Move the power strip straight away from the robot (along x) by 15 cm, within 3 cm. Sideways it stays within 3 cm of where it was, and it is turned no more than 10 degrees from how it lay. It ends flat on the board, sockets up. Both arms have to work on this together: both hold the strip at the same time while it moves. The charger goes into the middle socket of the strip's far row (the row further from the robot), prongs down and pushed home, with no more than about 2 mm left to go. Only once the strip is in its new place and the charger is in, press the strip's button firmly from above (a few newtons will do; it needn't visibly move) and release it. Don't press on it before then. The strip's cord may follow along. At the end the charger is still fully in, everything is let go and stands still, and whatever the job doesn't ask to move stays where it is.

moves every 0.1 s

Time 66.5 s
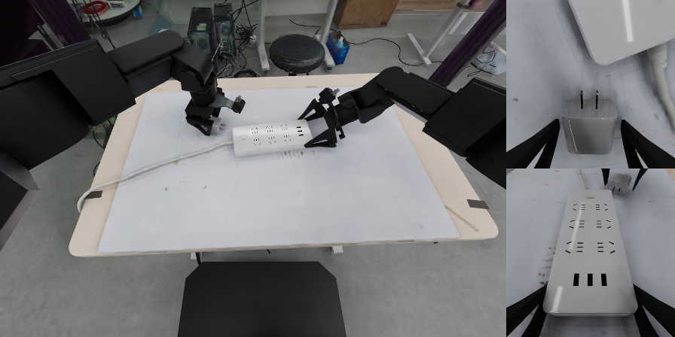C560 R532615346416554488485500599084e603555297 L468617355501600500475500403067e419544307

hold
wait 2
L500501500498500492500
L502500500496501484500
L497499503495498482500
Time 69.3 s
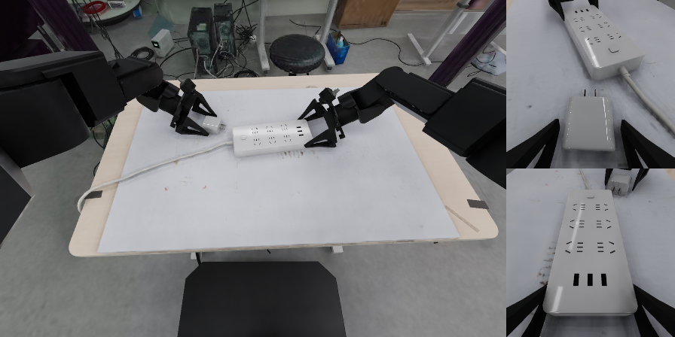C560 R532615346416554488485500599084e603555297 L469616355583552480476500403067e422544308

L501499500500500500460
L501499500500500500460
L501499501500500500460
L501499501500500500460
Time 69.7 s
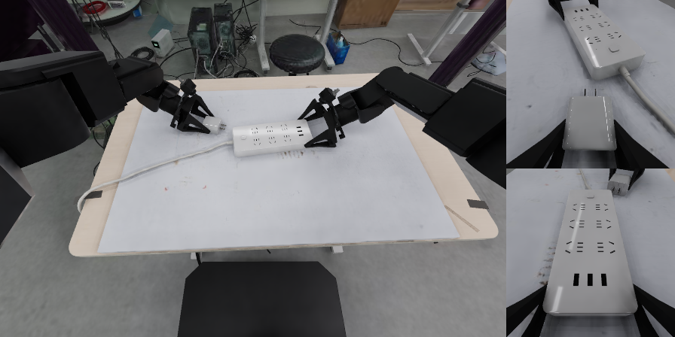C560 R532615346416554488485500599084e603555297 L469616355583553479476500403047e422543308

L501499500500500500460
L500499501500500500460
L499481501506504505490
L499464501511508510490
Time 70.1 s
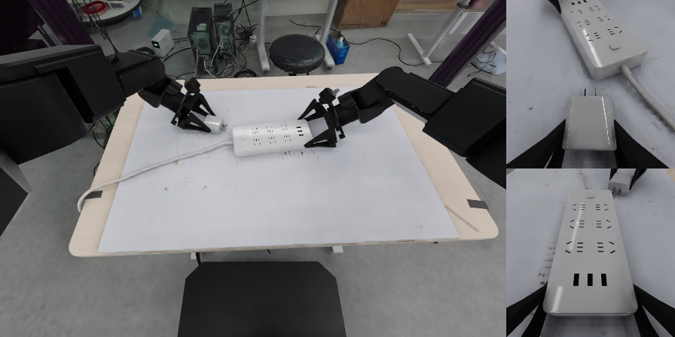C560 R532615346416554488485500599084e603555297 L469613355577561479472502404047e420541308

L506459496513511508490
L511467496514510508490
L522476492512512507490
L523481491512512507490
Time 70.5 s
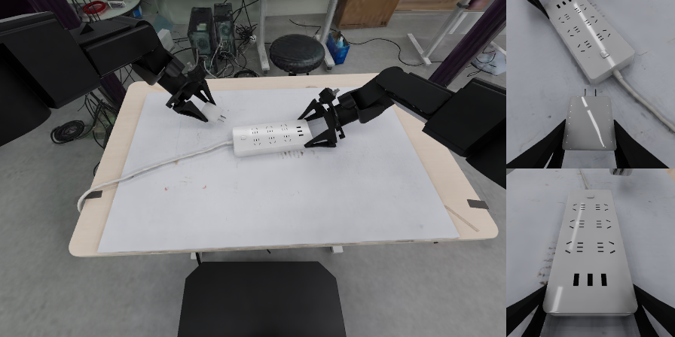C560 R532615346416554488485500599084e603555297 L471604355562577483458514410047e412534306

L523483493513512508490
L524483491512512507490e501487503
L524485492512512508490e504485504
L521487492512512511490
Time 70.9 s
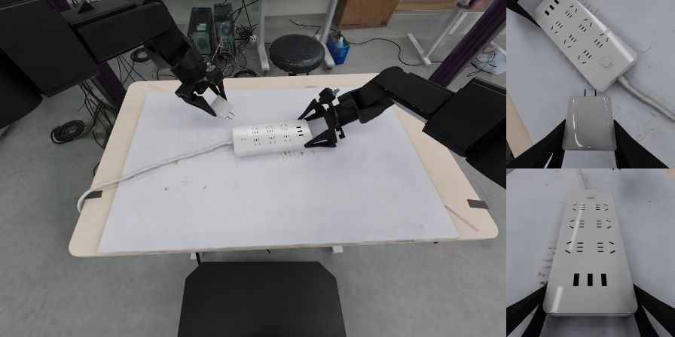C560 R532615346416554488485500599084e603555297 L477598354547588491444522420047e413530307

L523492490512512511490
L528492488511513509490
L527491489511513509490
L525491491512512509490e516485508
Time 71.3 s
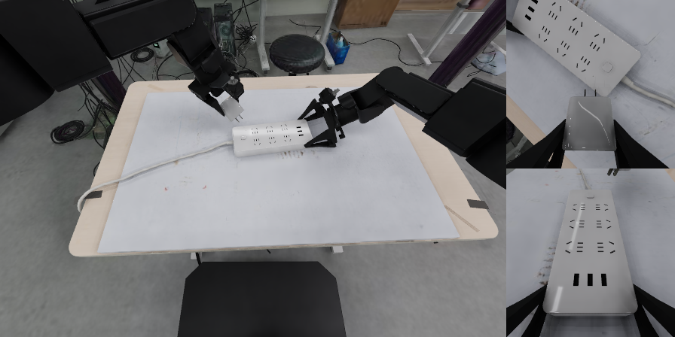C560 R532615346416554488485500599084e603555297 L485597353531595502429524434047e417528309

L524493491512512509490e517484509
L520495490512512512490
L522499490512512511490
L524500488510513510490
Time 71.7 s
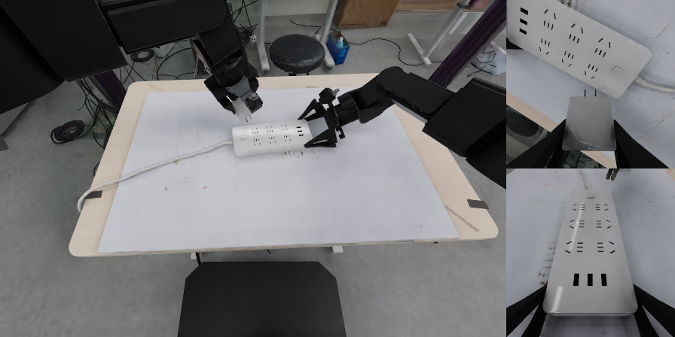C560 R532615346416554488485500599084e603555297 L492595351516597516417522449047e425524313

L522499490511512511490e526486509
L522498492512511511490e528483509
L520498491512512512490
L521503489511512511490
